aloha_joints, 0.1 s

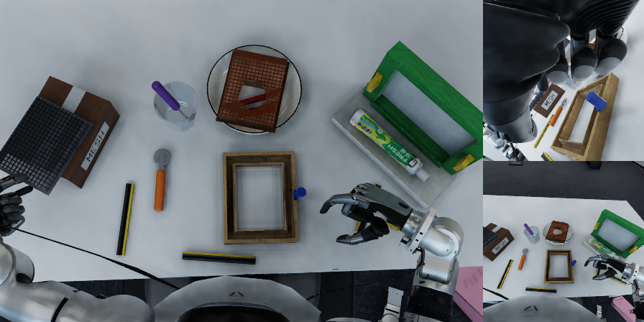R joints 14 -39 -14 2 18 -36 71, 177 -151 119, -43 82 -37, -85 -51 -15, 42, tips 4 -66 139, 3 -122 137, 13 -74 87, 27 -78 83, 40 -81 75. L joints -39 75 -48 63 -47 76 -63, 229 369 89, 68 -68 -28, -19 20 -96, 43, tips -7 68 135, -8 125 133, 5 79 82, 19 82 79, 34 82 75. Camera 61 -6 947, 25 1 -97, 4 -100 0
[-0.675, 1.313, -0.845, 1.101, -0.816, 1.327, -1.096, 0.51, -0.007, 0.068, 0.135, -0.008, 0.125, 0.133, 0.005, 0.079, 0.082, 0.019, 0.082, 0.079, 0.034, 0.082, 0.075, 0.237, -0.683, -0.237, 0.028, 0.312, -0.627, 1.233, 0.50, 0.004, -0.066, 0.139, 0.003, -0.122, 0.137, 0.013, -0.074, 0.087, 0.027, -0.078, 0.083, 0.040, -0.081, 0.075]

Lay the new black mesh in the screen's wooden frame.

[-0.678, 1.306, -0.821, 1.075, -0.840, 1.353, -1.058, 0.57, -0.007, 0.068, 0.135, -0.008, 0.124, 0.133, 0.005, 0.079, 0.082, 0.019, 0.082, 0.079, 0.034, 0.082, 0.075, 0.237, -0.683, -0.237, 0.028, 0.312, -0.627, 1.233, 0.55, 0.004, -0.066, 0.139, 0.003, -0.121, 0.137, 0.013, -0.074, 0.087, 0.027, -0.078, 0.083, 0.040, -0.081, 0.075]
